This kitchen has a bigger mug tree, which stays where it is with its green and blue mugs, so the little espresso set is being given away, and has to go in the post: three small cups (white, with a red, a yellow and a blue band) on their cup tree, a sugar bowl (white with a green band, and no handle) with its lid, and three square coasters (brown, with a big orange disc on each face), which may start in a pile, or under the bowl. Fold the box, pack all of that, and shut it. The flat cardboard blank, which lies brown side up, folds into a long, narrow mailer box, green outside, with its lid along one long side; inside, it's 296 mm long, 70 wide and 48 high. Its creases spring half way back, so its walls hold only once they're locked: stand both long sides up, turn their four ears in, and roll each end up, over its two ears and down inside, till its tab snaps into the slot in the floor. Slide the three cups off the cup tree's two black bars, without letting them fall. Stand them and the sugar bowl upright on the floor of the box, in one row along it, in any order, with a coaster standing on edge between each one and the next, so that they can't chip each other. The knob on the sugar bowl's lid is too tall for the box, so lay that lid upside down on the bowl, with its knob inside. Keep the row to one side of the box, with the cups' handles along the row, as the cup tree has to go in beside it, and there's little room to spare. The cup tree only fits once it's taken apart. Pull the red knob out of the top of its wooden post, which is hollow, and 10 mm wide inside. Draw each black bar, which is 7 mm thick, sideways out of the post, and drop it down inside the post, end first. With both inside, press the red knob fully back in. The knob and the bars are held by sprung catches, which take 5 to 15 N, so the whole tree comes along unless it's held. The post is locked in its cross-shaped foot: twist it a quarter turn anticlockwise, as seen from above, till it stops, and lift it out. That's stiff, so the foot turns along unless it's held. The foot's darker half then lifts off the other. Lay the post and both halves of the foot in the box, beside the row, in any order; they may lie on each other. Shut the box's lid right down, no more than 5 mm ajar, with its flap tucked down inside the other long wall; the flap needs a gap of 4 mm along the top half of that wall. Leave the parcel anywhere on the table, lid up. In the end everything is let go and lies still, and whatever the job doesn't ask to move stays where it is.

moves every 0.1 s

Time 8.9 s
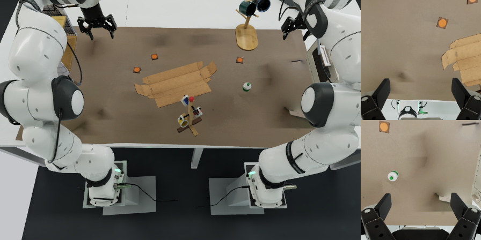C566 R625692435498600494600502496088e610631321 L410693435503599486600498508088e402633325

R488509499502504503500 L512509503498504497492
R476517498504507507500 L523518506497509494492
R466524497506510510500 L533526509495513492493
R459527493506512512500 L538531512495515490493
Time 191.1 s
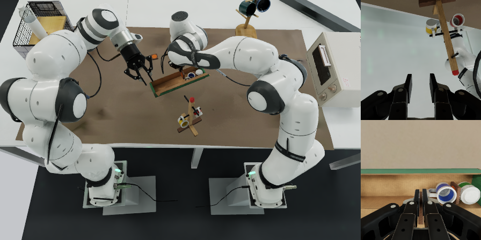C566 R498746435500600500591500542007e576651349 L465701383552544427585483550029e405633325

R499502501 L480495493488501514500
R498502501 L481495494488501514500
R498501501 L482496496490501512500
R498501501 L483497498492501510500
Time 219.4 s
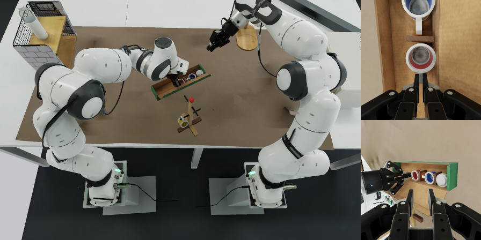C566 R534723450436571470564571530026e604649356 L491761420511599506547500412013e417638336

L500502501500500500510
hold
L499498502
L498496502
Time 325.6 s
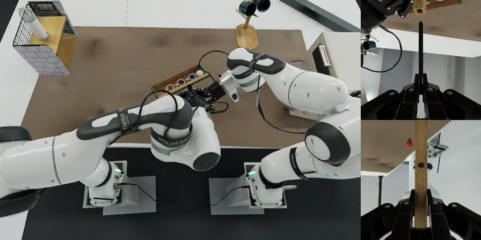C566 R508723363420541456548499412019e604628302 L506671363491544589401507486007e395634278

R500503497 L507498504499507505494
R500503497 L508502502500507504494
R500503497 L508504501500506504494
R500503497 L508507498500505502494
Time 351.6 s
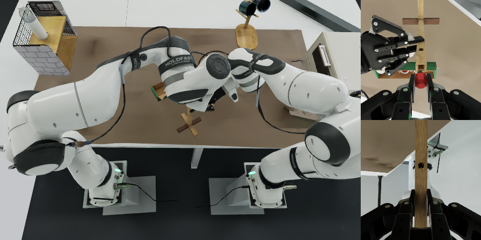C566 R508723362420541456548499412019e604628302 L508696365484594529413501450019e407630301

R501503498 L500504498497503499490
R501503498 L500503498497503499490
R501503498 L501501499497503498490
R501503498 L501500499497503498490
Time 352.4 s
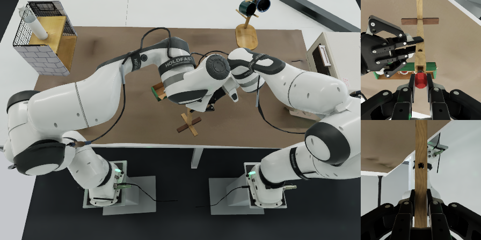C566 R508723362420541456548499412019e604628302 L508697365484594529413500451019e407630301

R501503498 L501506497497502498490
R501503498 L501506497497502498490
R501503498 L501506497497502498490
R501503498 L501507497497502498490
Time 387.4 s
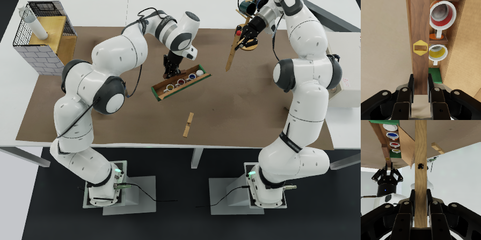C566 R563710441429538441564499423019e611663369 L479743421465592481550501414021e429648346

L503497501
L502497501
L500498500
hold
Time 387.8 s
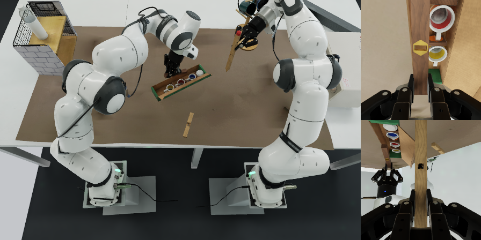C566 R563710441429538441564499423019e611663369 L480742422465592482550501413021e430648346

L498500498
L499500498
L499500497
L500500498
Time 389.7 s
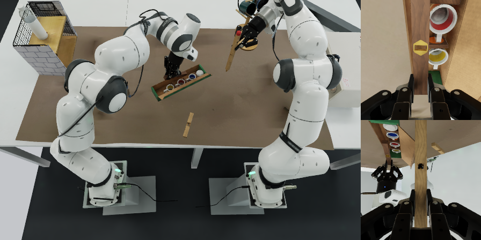C566 R563710441429538441564499423019e611663369 L480746422464591479549500413021e431649347

L498506504
L498505504
L506508507
L513511511
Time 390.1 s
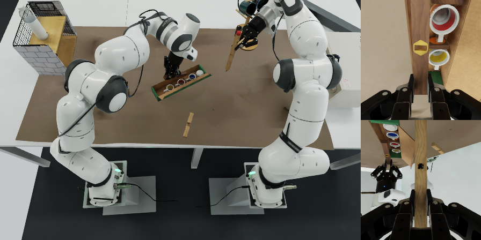C566 R563710441429538441564499423019e611663369 L479747422465591479550500413021e431650348

L519514515
L525516517
L528516518
L528516518
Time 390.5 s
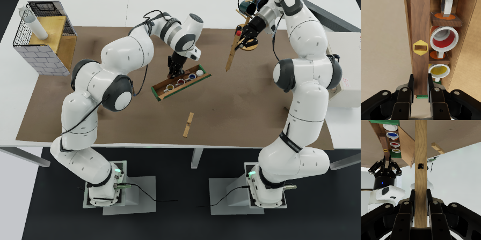C566 R563710441429538441564499423019e611663369 L485750426466592480549499413021e434655352

L527514517
L526513517
L523510516501497501490
L520508515501497501490
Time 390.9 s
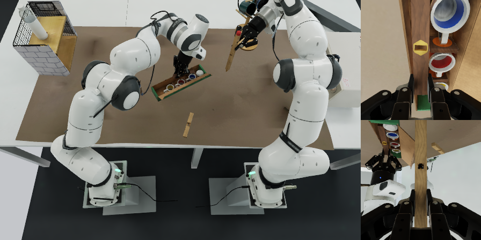C566 R563710441429538441564499423019e611663369 L492754430467592479548498412021e439662356

L517507513502497502490
L514505511502497502490
L512504509502497502490
L511503509503497502490
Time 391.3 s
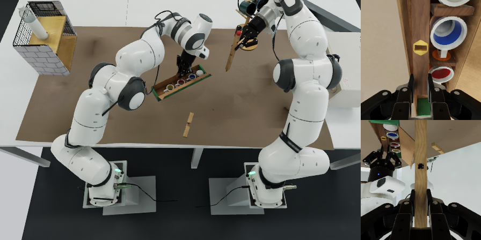C566 R563710441429538441564499423019e611663369 L496756432466592479548497412021e442667359

L508502508503497501490
L505502506503497501490
L502502505503497502490
L501502503503497502490
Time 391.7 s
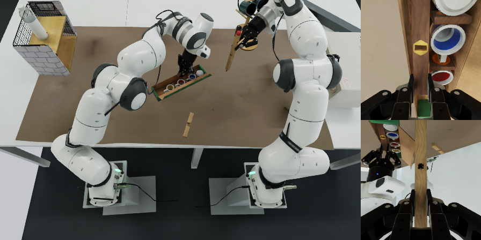C566 R563710441429538441564499423019e611663369 L497756433467592479549497413021e443669359

L501502503503498502514
L501502503503498502511
L500502503502498502511
L500502503
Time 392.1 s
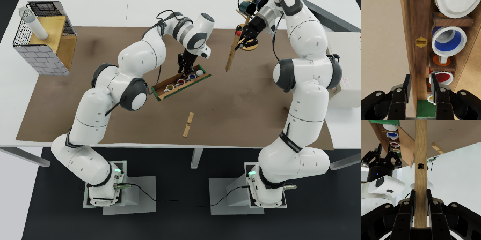C566 R563710441429538441564499423019e611663369 L498756433466592479550499414032e443670360

L500502502
hold
hold
hold
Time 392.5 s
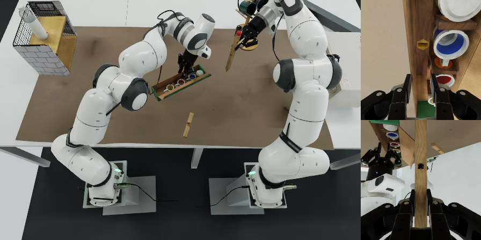C566 R563710441429538441564499423019e610663369 L498757434466592480551500414031e444671360

hold
hold
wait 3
L499490500
L499480500
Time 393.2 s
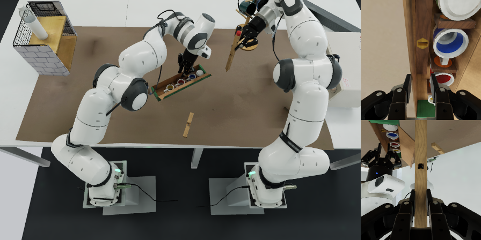C566 R563710441429538441564499423019e610663369 L498756434465592480551500414031e443670360

L495470492502498499500
L491463483504497498500
L481458465507493497500
L471455448509489496500
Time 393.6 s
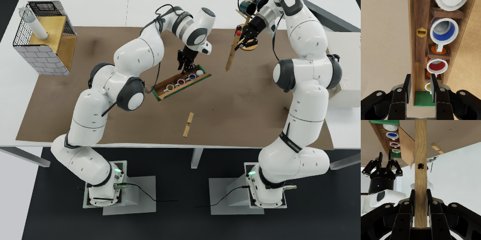C566 R563710441429538441564499423019e610663369 L497746432467593482554503416031e440664356

L463456434511487494500
L467469443508490495500
L463473438507489494500
L469482440507488493506
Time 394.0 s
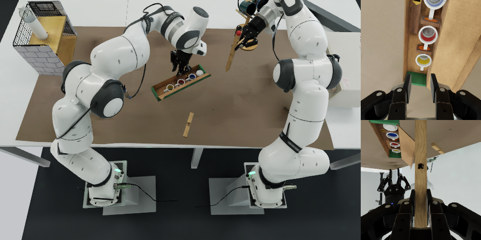C566 R563710441429538441564499423019e610663369 L490733418471595489562510422032e429645341

L474488440507488492506
L477489441507488492506
L482493440507488492500
L486495440507488492500
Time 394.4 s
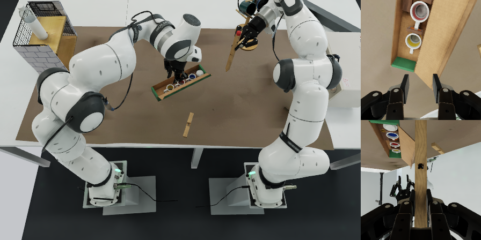C566 R563710441429538441564499423019e610663369 L486728404476597493570512430038e420635326

L489498440507488492500
L490501455505491493500
L494505455504491492500
L498509454505490492500
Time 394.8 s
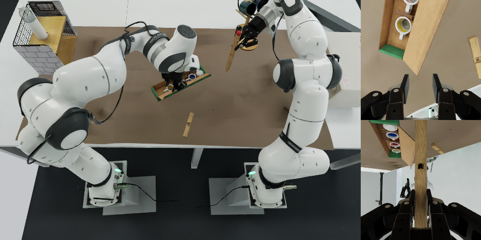C566 R563710441429538441564499423019e610663369 L485726392480598497576513437038e413631314

L501512448505488491500
L500510458504491492500
L502513458504491492500
L504516459505490491500
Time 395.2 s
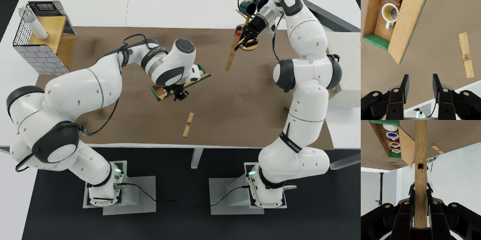C566 R563710441429538441564499423019e610663369 L488729381485599500581513443038e409630306

L508520456505488491500
L511525455505488490505
L513528456505488490505
L513530459505488490500
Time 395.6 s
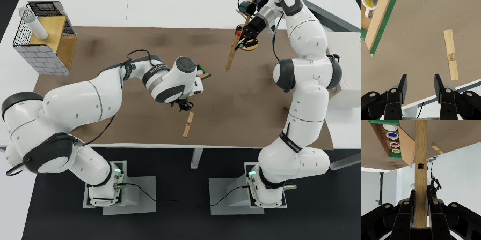C566 R563710441429538441564499423019e610663369 L494736369490599505587511452043e407630301

L507524470504490492500
L507524471504490492500
L510524471504489491500
L513527468504488490500
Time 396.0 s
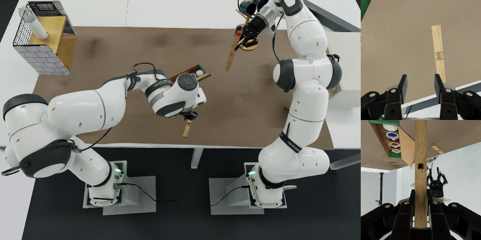C566 R563710441429538441564499423019e610663369 L499743361495599509591508460043e408630299

L508523472503490492500
L506524475502491493500
L505523480502492493500
L505523483501492493500
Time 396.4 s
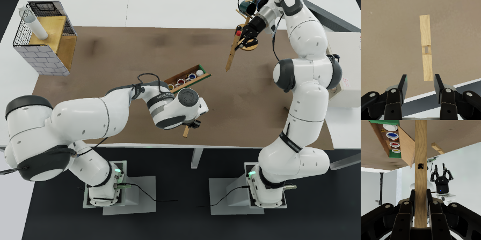C566 R563710441429538441564499423019e610663369 L503749353499599512594505466043e408630297

L504522485501493494500
L502519489501494495500
L500518494500495496500
L498517498500497497500
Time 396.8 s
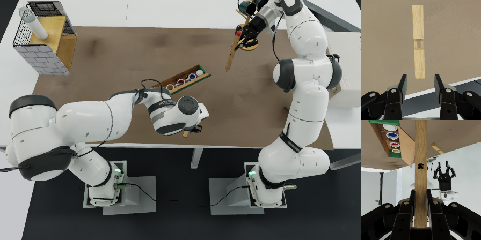C566 R563710441429538441564499423019e610663369 L506753349501599512595502470043e410630298

L496517501501497497500
L495517502501497497500
L495517502501497498500
L494516502501498498500
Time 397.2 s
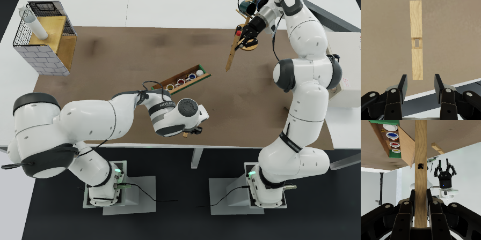C566 R563710441429538441564499423019e610663369 L506756349502599512595502470043e411630300

L494514503501498498500
L494511504501498498500
L493509505501498498500
L493507505501498498500
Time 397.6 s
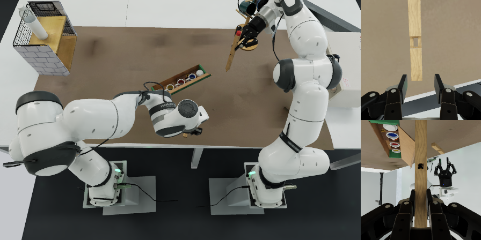C566 R563710441429538441564499423019e610663369 L506758348502599512595501470043e412630301

L493506505502498498500
L493506505502498498500
L493506504502497498500
L493505504
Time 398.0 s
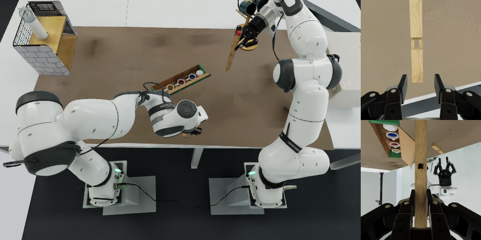C566 R563710441429538441564499423019e610663369 L506758349503599512596501471043e412630301

L495503503
L497499502
L499497501
L499497500
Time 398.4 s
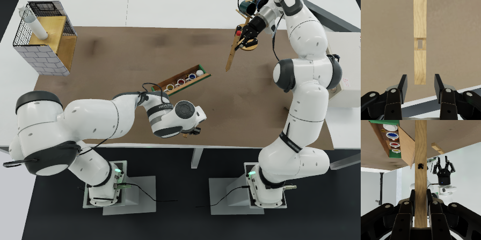C566 R563710441429538441564499423019e610663369 L505760350504599513596500473043e412630301

L499497500
L499497500
L499497500
L499498500
hold
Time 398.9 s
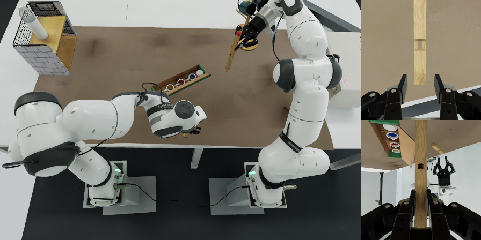C566 R563710441429538441564499423019e610663369 L505759350504599514596500473043e412630300

L498500499
hold
hold
hold
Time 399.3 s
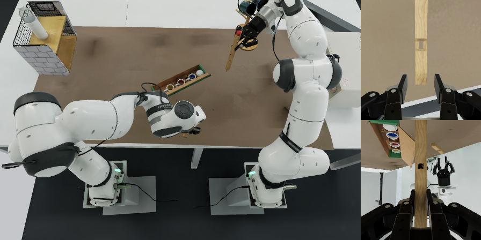C566 R563710441429538441564499423019e610663369 L504759350504599514596500473043e411630300

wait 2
L500508499
L501516499
L501521499
L504524499
L506523500
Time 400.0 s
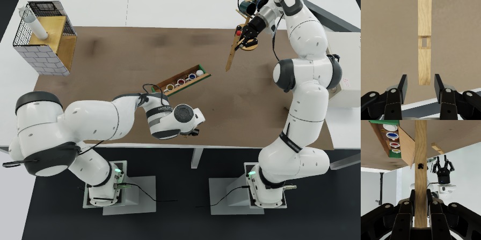C566 R563710441429538441564499423019e610663369 L503762349503599515596502472043e412630301

L507521501
L507516502497501499500
L507512502
L507509502
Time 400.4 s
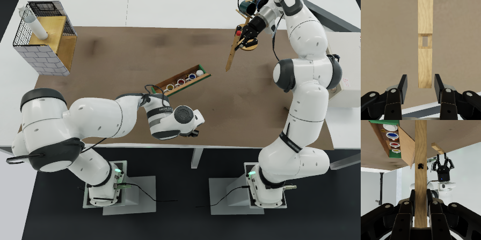C566 R563710441429538441564499423019e610663369 L503765349502599515596502472043e414631303

L508507502
L508506502
L507506502
L506505502498500499460
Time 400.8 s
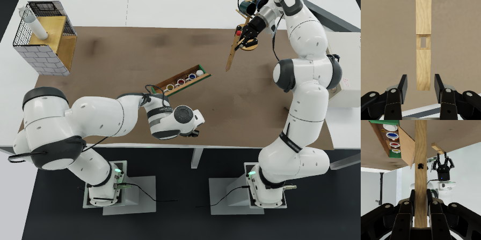C566 R563710441429538441564499423019e610663369 L503767349503599514596501472043e415631304

L505502501499500500460
L504500501500500500460
L503498500500501500477
L501498500500500500480
